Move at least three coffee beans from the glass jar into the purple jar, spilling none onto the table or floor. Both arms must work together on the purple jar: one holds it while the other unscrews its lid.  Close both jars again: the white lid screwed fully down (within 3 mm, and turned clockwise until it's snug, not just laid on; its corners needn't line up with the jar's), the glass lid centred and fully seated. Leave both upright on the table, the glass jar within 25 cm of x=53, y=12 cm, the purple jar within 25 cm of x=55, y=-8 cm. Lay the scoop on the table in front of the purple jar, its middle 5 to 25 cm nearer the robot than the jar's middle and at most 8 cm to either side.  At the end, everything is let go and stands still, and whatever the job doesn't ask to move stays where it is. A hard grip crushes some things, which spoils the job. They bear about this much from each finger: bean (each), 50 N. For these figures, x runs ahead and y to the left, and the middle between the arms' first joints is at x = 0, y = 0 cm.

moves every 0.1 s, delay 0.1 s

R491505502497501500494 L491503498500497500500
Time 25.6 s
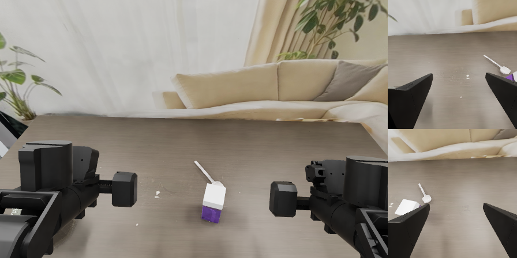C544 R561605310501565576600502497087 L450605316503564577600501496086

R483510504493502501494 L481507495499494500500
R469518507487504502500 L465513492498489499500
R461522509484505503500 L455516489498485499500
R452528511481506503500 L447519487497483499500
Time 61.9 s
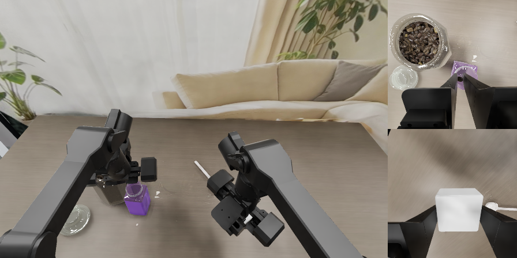C544 R528634305501600499437501578054 L454636330496596526599501511007

L506509498
L502504499
hold
hold
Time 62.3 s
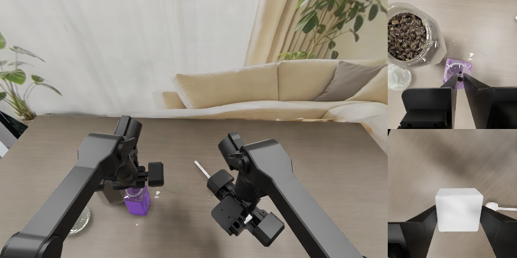C544 R528634305501600499437501578054 L457638329496596527599501511007

hold
hold
L500500500500500500514
L500500499500500500508
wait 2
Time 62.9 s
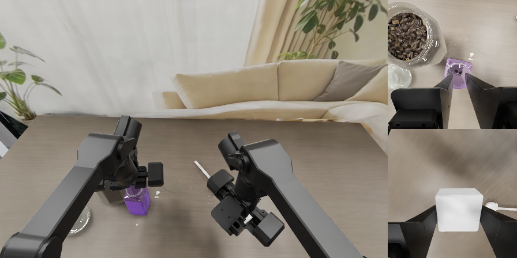C544 R528634305501600499437501578054 L457638329496596526599501511015

L501500501500500500505
hold
hold
hold
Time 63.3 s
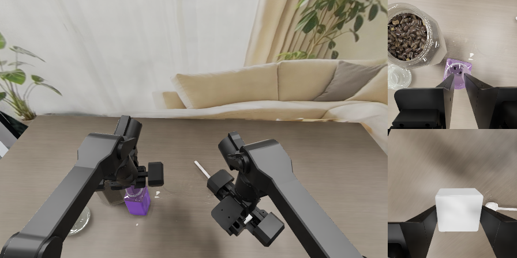C544 R528634305501600499437501578054 L457638329496596527599501511016

L497492500
L494483501
L476486508
L461495513
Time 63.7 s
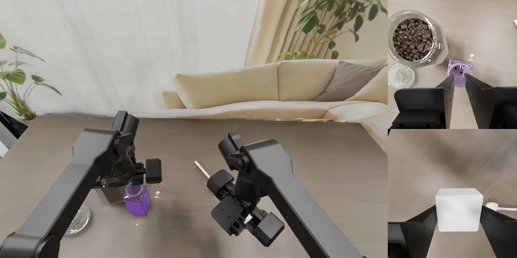C544 R528634305501600499437501578054 L455634330496596527599501512016

L454500515
L456500514
L467499511
L477500508
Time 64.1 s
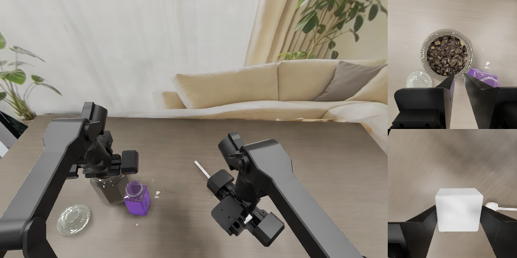C544 R528634305501600499437501578054 L437634336496596526599501512016

L491500504
L497500501
hold
hold
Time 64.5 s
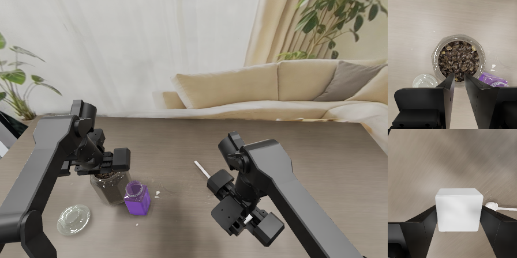C544 R528634305501600499437501578054 L433634337496596526599501512016

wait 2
L496505505501505501500
L493509510501510501500
L491512513501512501500
L491512513501513501500
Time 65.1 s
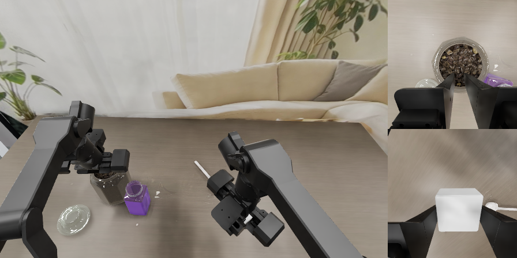C544 R528634305501600499437501578054 L432636340498596527600501503016

L494511508501508500500
L499513503
L501508504
L501503507
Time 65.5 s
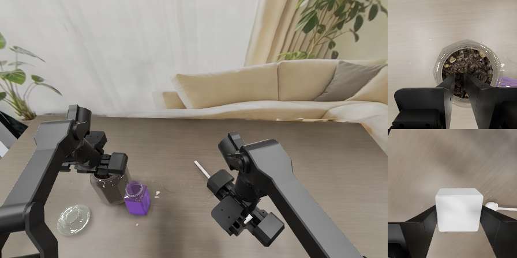C544 R528634305501600499437501578054 L430641343501596528600501494016

L500500509
L500500509
L501503506
L500506501
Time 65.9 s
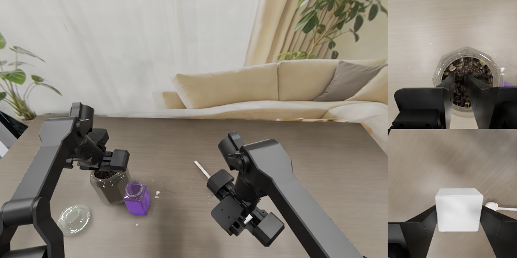C544 R528634305501600499437501578054 L430642346501596529600501494016

L501505499
L501503500
L500503500
L500503500
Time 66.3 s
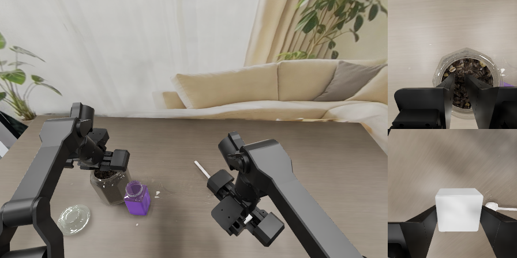C544 R528634305501600499437501578054 L430642346501596529600501494016

L500503499
L500503499
L500503499
L501503500
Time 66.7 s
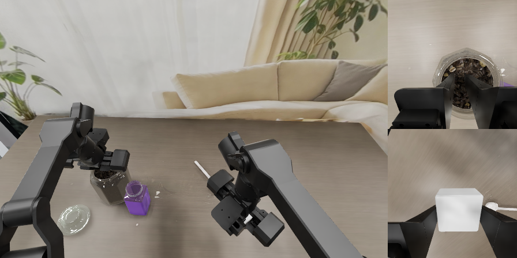C544 R528634305501600499437501578054 L430642346501596530600501494016

L501503500
L500503499
L500503500
L500503500
L501502500
L500503499
L500503500
L501503500
L500503499
L500502499499500500495
L500503499499500500495
L500502500499500500495
L499503500499500500495
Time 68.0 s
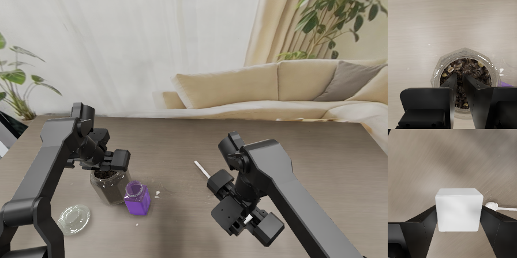C544 R528634305501600499437501578054 L431642346502596529600500493009

L500502500500500500495
L500502499500500500495
L500502499499499500495
L500502500499499500495
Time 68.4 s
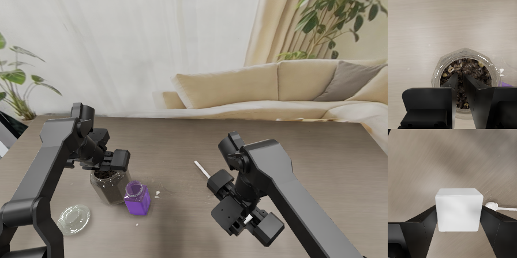C544 R528634305501600499437501578054 L431642346501595530600500493006

L500492499499500500507
L500482499
L505479489500494500500
L509479479500488500500
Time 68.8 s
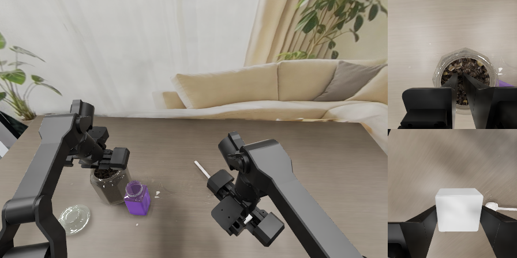C544 R528634305501600499437501578054 L431639345501596528600500495006

L510489478499487500500
L508494481499489500500
L504498489500494500500
L501498497
